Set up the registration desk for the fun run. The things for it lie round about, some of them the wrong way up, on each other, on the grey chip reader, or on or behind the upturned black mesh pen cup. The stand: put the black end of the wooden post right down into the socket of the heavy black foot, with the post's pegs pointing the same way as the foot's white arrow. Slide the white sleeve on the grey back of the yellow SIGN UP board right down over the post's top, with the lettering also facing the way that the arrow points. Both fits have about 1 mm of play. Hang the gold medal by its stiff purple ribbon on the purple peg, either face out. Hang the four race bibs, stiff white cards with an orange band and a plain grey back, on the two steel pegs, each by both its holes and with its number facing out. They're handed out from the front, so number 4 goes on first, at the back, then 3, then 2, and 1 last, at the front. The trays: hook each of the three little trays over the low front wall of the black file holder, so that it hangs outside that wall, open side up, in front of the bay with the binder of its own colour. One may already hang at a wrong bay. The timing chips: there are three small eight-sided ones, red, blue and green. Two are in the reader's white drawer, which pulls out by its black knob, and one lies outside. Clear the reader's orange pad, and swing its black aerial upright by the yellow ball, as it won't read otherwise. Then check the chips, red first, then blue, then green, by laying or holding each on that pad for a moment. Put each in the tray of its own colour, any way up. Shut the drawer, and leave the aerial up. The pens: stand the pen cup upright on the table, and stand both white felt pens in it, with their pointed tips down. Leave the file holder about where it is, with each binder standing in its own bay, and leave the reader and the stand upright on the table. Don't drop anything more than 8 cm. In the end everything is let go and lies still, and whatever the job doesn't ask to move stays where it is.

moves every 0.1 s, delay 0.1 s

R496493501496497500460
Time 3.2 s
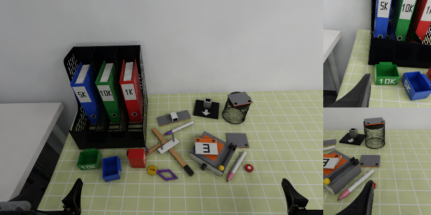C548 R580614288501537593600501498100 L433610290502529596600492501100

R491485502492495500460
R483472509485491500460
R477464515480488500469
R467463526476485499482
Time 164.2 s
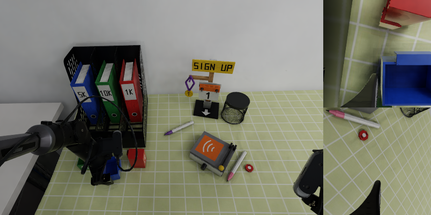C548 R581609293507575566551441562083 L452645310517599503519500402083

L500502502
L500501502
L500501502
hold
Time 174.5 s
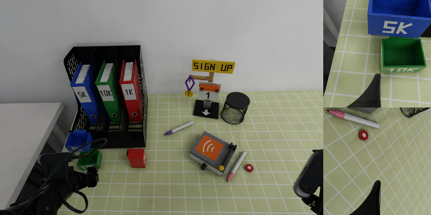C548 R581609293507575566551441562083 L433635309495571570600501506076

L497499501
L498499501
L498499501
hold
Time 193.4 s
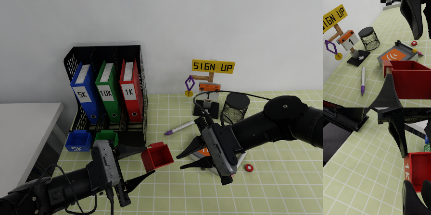C548 R506600295418556492470469590017 L488603298585527544535534413049

R500501498 L503497494500504496490
L502498497500502498490
hold
hold
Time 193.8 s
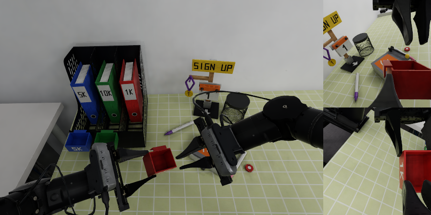C548 R505600295418556491470469590017 L489602295588524540532532411049

hold
hold
hold
hold
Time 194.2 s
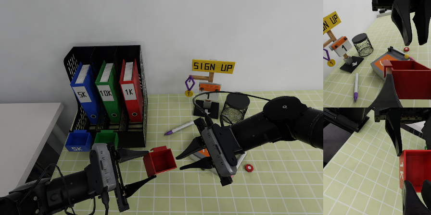C548 R505600295418556491470470590017 L489602295589524540531532411049

hold
R495503499
R490506498
R482512497
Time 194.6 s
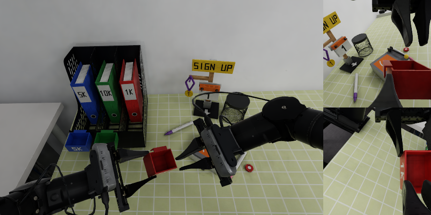C548 R505600294418556490469470590017 L489602295589524539531532411049

R477516498501502501500
R478515500
R482512501
R487508503
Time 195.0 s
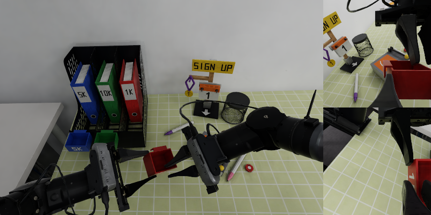C548 R498605292417555490469470590017 L489602295589524540531532411049

R491506503
R495503503
R498501503
R499500503
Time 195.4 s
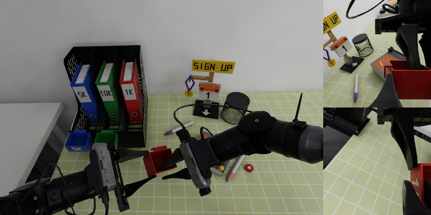C548 R495607292417555490470470591017 L489602295589524540531532411049

R499500503
R499500503
R500500503
R500500502
hold
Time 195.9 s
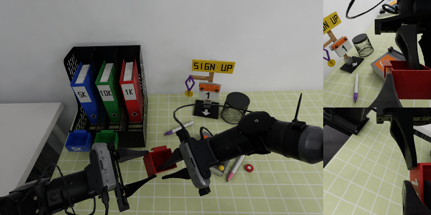C548 R495607292417555491470470591017 L489602295589524540531532411049

hold
R500499500500500501483
R500499500500500501484
hold
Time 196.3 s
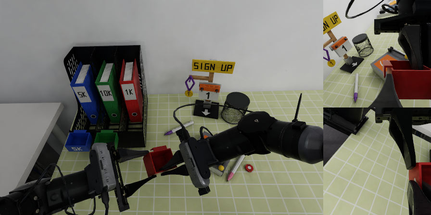C548 R495607293417555492471469590004 L489602295589524540531532411049

hold
hold
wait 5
L500500500500500499514
L500500500500500499511
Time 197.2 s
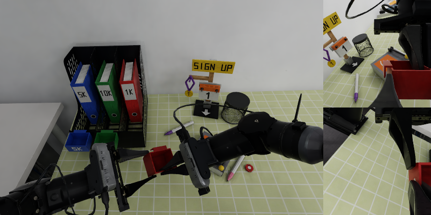C548 R495607293417555492471469590002 L489602295589524540531533411051

L500500500500500500506
hold
L499502500
L499502500
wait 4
L491497497500499500500
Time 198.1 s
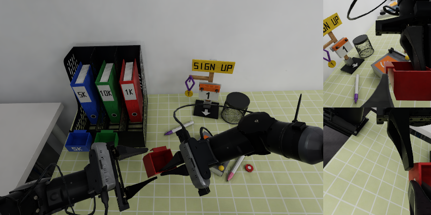C548 R495607292417555491471469591002 L489602295589523540532532411059

L482492494501498500500
L474490494502496502500
L469490495504493503500
R494501503497499497499 L469490506508488506500
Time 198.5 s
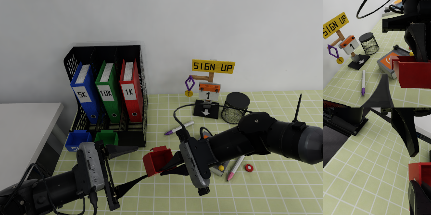C548 R495607293417555492471469591002 L483599296586524545535536414059

R488501507495498494499 L470489517512483508500
R477501515491499489499 L465484531517477511500
R470502519488500485499 L458479540520471513500
R466506525488505481499 L449474543520467514500
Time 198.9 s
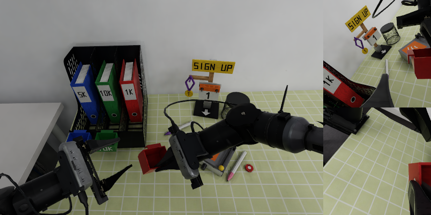C548 R490608296421560487467477592002 L472596302573524564546552428059

R465510529489508478499 L443471541518464514500
R465513533491513478499 L437475531512463514500
R466515535494517478499 L433480522507462514500
R468514537497521480499 L436493507497465512500
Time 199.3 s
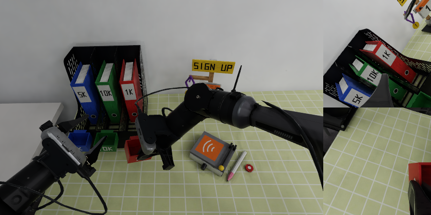C548 R479611306436575485472495596002 L453589315538520590556572460059

R469513537499523482499 L442503495490468510500
R476511532501521487499 L457516482482477507500
R481510526502518491499 L470524473478484505500
R490510518502511496499 L486526472478492502500
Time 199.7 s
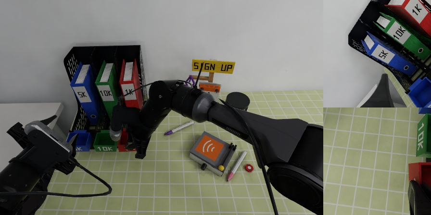C548 R469618317452587497495501600002 L434591313500536593557577471059

R494510513502507499499 L499524473480499499500
R497505508502503501499 L506515480486502497500
R496500507502502502499 L508509485491503498500
R497498506502502502499 L506503492496502499500
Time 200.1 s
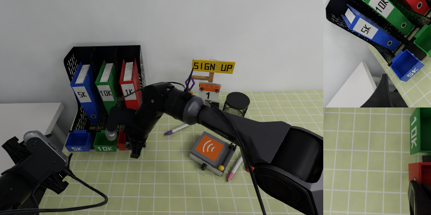C548 R468621319454589499499501600002 L433598305499553585558569458059

R497498505 L504499496
R497497505 L502497499
R497498505 L502496500
R497498504 L502496500
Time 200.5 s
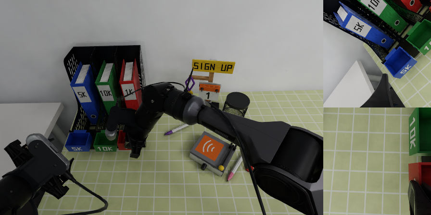C548 R468621319453588499500500600002 L434599304499555584558568456059

R498498503 L502496500
R499499501 L501496500
L501498500
L500499500
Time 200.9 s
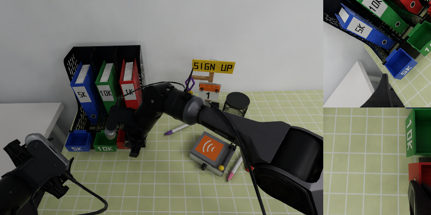C548 R468620320452588501501500600002 L434598304500554584558569456059

hold
hold
R500501501
R500503502
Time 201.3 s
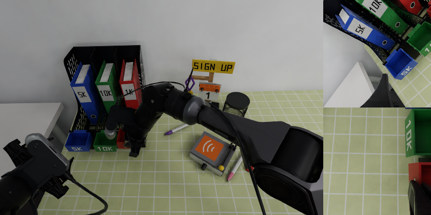C548 R468620320452588501501499600002 L434598304500554584558569456059

R499505504
R499507505500499501499
R499506505
R499504505
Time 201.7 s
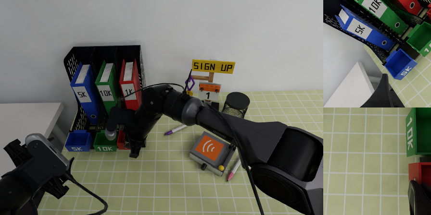C548 R467622320453588500501500600002 L434598304500554584558569456059

R499505504
R499506502
R499509501
R500512499
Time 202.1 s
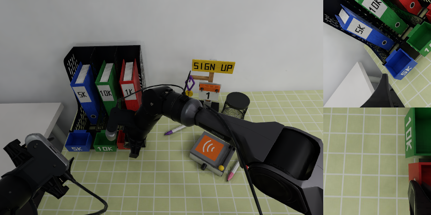C548 R467624321452588501501499600002 L434598304500554584558569456059

R500512499
R500511498
R500507498
R500505498
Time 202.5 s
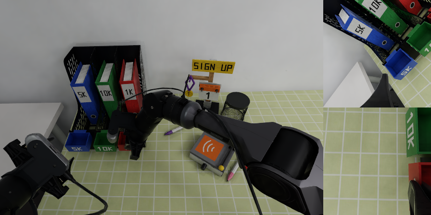C548 R467627321452588502501499600002 L434598304500554584558569456059

R500503498
R500502498
R500502498
R500502498
R500502498
R501502498
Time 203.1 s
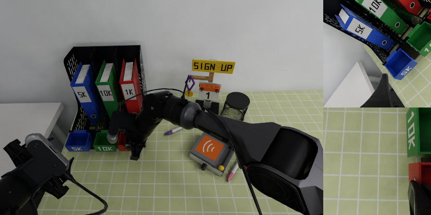C548 R467627321451587501500499600002 L434598304500554584558569456059

R501502498
R501502498
R501501498
R501501498
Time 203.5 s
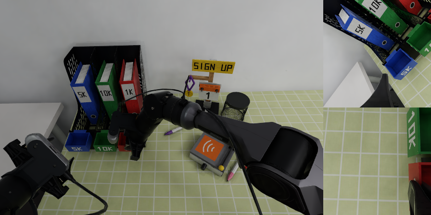C548 R467628321451587501500499600002 L434598304500554584558569456059

hold
hold
R500500499499500500514
R500500499499500500511
R500500499499500500506
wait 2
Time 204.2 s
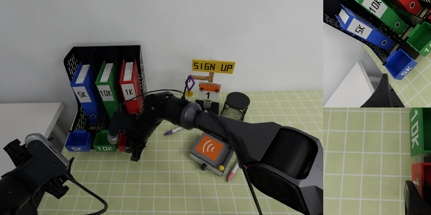C548 R467628321451587500500500600013 L434598304500554584558569456059

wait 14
R507489502
R514478503
R528472501503497497500
R539469499506494494500
R556483493511486487500
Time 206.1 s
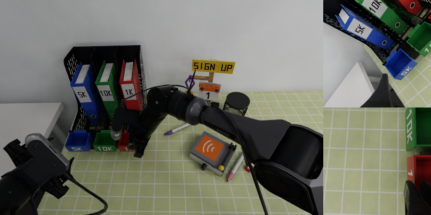C548 R471622321452588500499500600013 L434598304500554584558569456059

R569499489515479480500
R580510485516473476520
R585514484516470474520
R587512482514469473510
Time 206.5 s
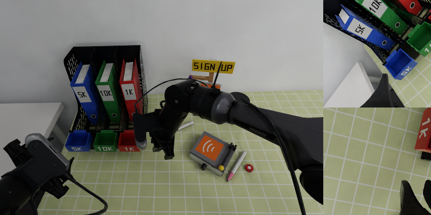C548 R493621317471595505475488596027 L434598304500554584558569456059

R587510481513468473500
R584509480510468474500
R582508480508468475500
R566506483505474480500
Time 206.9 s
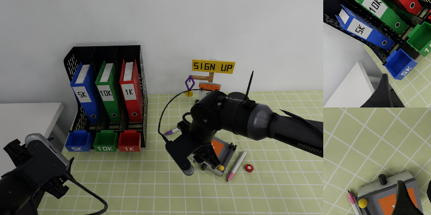C548 R523624310499599512436490576032 L434598304500554584558569456059

R552504486504480484500
R535502490502486489500
R525501493501490492500
R516501496501494496500
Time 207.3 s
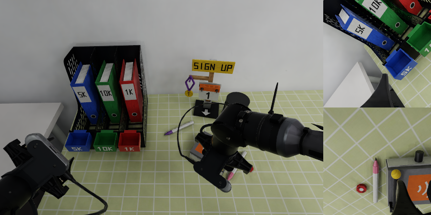C548 R535625306509598515423497564032 L434598304500554584558569456059

R511501497500497497500
R507501497
R505500498
R505500498
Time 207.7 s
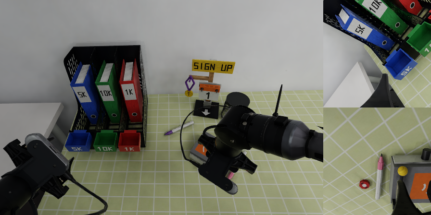C548 R537625306511598516421499561032 L434598304500554584558569456059

R505500498
R504500498
R503500498
R502500499
hold
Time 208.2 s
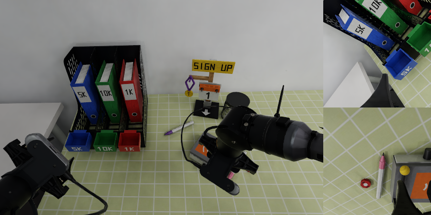C548 R537625306511598516420499561032 L434598304500554584558569456059

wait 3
R501506501
R501512502
R501522504
R500529506
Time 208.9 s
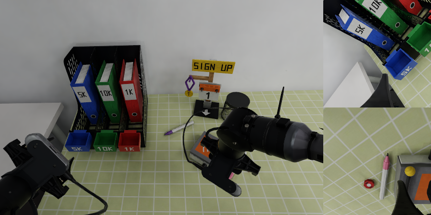C548 R539626305513598515421501561032 L434598304500554584558569456059

R499529507
R499526506
R498519505
R498515504
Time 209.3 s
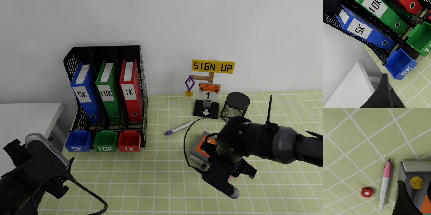C548 R540635306512598516420501560032 L434598304500554584558569456059

R498510503
R498507502
R498505502
R498504502
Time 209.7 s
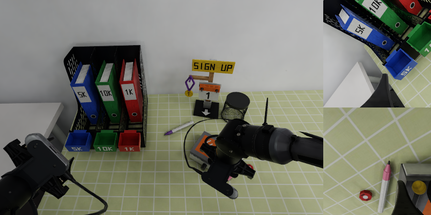C548 R540636307512598516420500560032 L434598304500554584558569456059

R498503501
R499502501
hold
hold
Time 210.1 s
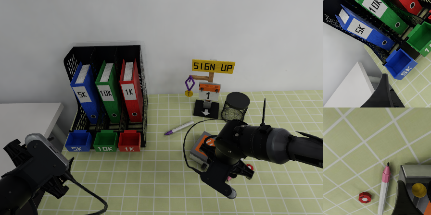C548 R539637307512598516420500560032 L434598304500554584558569456059

hold
hold
R500500500500500500495
R499500500500500500495
R500500500500500500490
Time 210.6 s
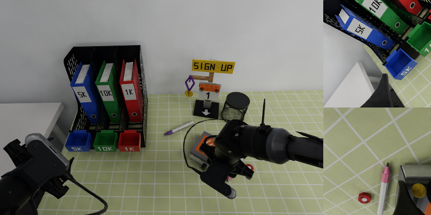C548 R539637307512598516420500560029 L434598304500554584558569456059

R500500500500500500490
R499499500500500500490
R500499500500500500491
R500500500500500500492
